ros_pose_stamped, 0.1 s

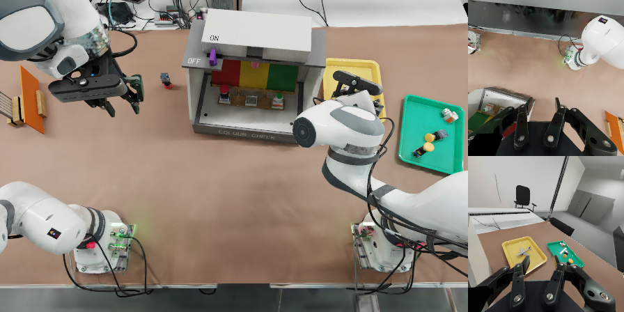R 346 -379 360, 54 -70 -46, -66 -69 29, 56. L 236 289 492, -18 -2 -98, -15 99 0, 52. Camera -88 16 1042, 35 1 -94, 0 -100 -1
right_pose: {position: {x: 0.3460, y: -0.3786, z: 0.3601}, orientation: {x: 0.819, y: -0.248, z: 0.419, w: 0.303}}
right_gripper: {position: 0.0562}
left_pose: {position: {x: 0.2359, y: 0.2891, z: 0.4917}, orientation: {x: 0.074, y: -0.993, z: 0.004, w: 0.090}}
left_gripper: {position: 0.0521}

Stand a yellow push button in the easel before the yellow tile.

right_pose: {position: {x: 0.3415, y: -0.4332, z: 0.3557}, orientation: {x: 0.820, y: -0.302, z: 0.388, w: 0.293}}
right_gripper: {position: 0.0563}
left_pose: {position: {x: 0.2356, y: 0.2891, z: 0.4919}, orientation: {x: 0.073, y: -0.993, z: 0.004, w: 0.090}}
left_gripper: {position: 0.0520}
